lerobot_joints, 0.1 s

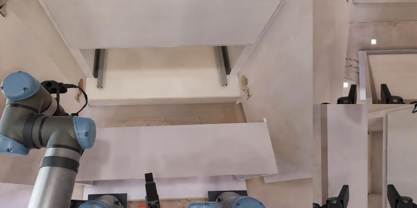R joints 180 -115 137 -127 -152 -14, 106 64 493, 89 14 -44, 44 1 90, 58. L joints 87 -114 124 -99 -89 -4, 315 367 398, 1 0 -100, 0 -100 0, 38. Camera 67 40 1170, 39 0 -92, -3 -100 -1
{"right_j1.pos": 179.9, "right_j2.pos": -114.7, "right_j3.pos": 136.9, "right_j4.pos": -126.9, "right_j5.pos": -152.4, "right_j6.pos": -14.5, "right_grip.pos": 66, "left_j1.pos": 86.6, "left_j2.pos": -114.1, "left_j3.pos": 124.3, "left_j4.pos": -98.9, "left_j5.pos": -89.1, "left_j6.pos": -3.6, "left_grip.pos": 43}

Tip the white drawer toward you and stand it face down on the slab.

{"right_j1.pos": 179.9, "right_j2.pos": -114.7, "right_j3.pos": 136.9, "right_j4.pos": -126.9, "right_j5.pos": -152.4, "right_j6.pos": -14.5, "right_grip.pos": 66, "left_j1.pos": 86.6, "left_j2.pos": -114.0, "left_j3.pos": 125.1, "left_j4.pos": -99.9, "left_j5.pos": -89.1, "left_j6.pos": -3.6, "left_grip.pos": 30}
